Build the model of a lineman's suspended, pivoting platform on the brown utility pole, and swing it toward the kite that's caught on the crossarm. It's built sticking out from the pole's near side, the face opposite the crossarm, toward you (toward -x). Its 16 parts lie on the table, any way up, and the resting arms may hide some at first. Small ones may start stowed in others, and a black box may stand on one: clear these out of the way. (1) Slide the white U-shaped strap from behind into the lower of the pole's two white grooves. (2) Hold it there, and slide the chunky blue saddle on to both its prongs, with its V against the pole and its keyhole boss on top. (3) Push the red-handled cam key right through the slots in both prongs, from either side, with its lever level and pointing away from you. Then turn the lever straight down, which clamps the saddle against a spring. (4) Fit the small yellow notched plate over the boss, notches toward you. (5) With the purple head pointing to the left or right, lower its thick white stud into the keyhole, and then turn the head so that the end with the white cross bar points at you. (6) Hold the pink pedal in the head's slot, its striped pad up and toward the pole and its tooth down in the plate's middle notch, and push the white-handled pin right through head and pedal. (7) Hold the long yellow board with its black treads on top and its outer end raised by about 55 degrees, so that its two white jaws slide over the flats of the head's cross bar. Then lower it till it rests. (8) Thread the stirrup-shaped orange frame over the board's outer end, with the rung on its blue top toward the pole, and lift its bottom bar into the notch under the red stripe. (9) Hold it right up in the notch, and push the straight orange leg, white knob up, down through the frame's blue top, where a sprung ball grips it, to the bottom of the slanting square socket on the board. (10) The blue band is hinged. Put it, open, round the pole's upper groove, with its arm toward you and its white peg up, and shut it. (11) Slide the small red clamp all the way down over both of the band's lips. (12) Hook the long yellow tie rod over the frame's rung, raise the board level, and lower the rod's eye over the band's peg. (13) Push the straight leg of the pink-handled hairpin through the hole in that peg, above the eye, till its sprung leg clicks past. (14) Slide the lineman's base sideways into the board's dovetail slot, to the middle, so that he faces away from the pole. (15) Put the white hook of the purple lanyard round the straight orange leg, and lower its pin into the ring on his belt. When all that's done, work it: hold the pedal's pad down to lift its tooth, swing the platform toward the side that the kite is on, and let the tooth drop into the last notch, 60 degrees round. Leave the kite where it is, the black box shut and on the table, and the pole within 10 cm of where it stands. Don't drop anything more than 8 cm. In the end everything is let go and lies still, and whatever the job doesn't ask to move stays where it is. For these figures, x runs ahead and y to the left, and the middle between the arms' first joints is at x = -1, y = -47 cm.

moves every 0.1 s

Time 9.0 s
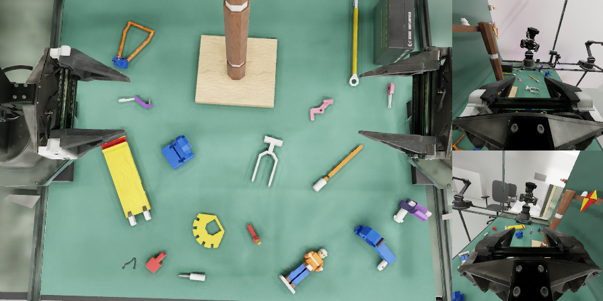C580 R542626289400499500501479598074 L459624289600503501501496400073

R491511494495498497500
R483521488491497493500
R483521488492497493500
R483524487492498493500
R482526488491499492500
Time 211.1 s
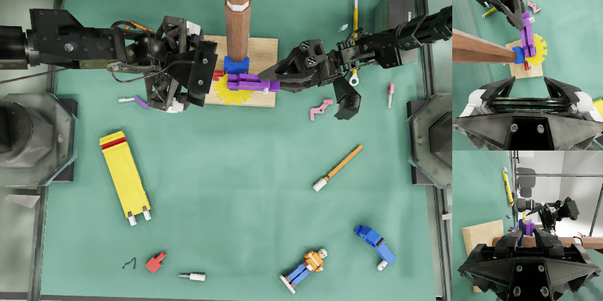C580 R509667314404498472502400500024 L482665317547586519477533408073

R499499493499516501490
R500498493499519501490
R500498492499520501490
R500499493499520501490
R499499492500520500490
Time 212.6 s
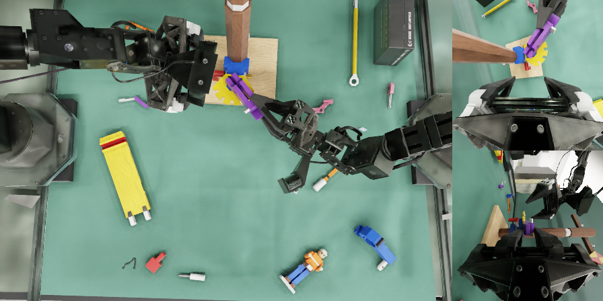C580 R505667305416497555502400497024 L482665317547586519477533408073

R495498496500520501490
R494498496499519501490
R494498496499519501490
R494498497499519501490
R494498497499520501490
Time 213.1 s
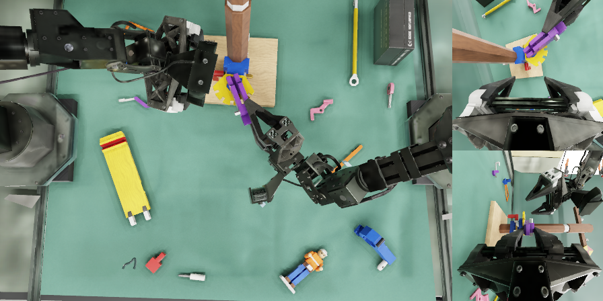C580 R503667303435496576501400496024 L482665317547586519477533408073

R493498498499520501490
R493498498500519501490
R496497499499513502490
R495497500499512502490
R495497499499514501490
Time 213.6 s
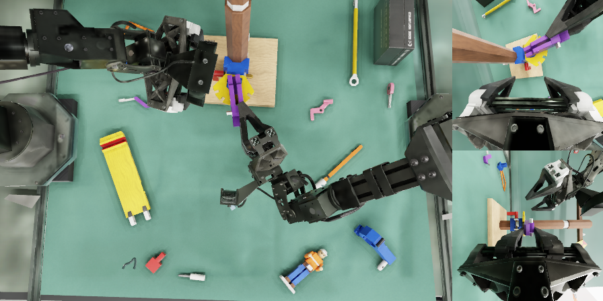C580 R500667302455496589501400496024 L482665317547586519477533408073

R495497500499515501490
R495497502499514501490
R497497502499509501490
R499497502499505501490
R500497502
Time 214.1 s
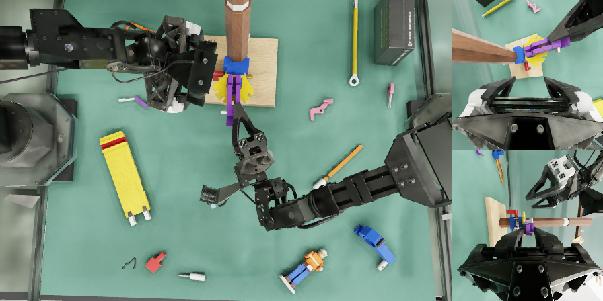C580 R498668302468496594501400496024 L482665317547586519477533408073

R500497501
R500498502
R500497502
R500497501
R500497501
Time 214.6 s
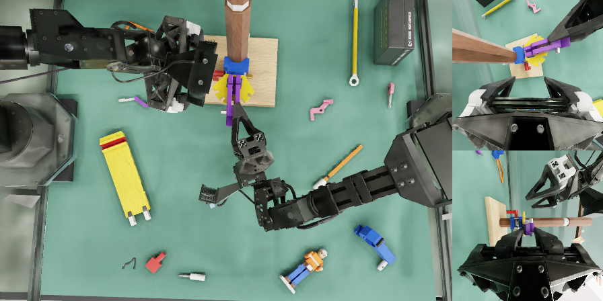C580 R498667302468496595501400496024 L482665317547586519477533408073

R500497501
R500498501
R500498501
R501498501
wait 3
R500498501
hold
hold
R499499500500501500490
hold
R498498500501502501490
hold
R498501500501502500490
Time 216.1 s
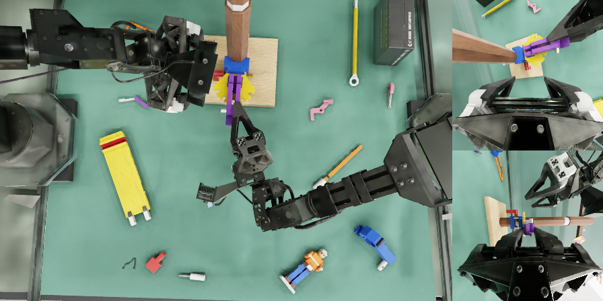C580 R498667303471497596501400498024 L482665317547586519477533408073

R498501500
R498500500501502500490
R498500500501503500490
R498501500
R498501499
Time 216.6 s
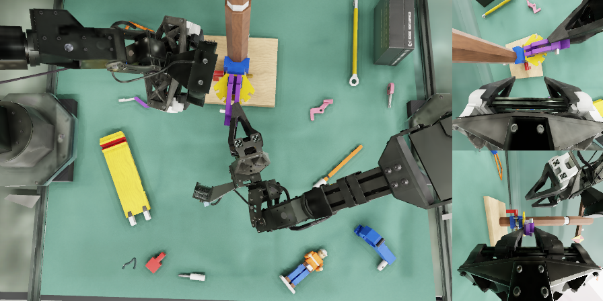C580 R498667302473496596501400497024 L482665317547586519477533408073

hold
hold
hold
hold
hold
